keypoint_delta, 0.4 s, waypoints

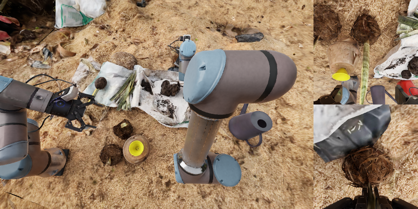R 182 683 659, 13 77 63, -83 -27 50, 13. L -254 515 155, 74 67 -10, 16 -3 99, 88. Camera 788, -1 93 38, 100 1 0

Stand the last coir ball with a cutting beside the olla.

R500486498492496507514503494 L500499499499501500500502500
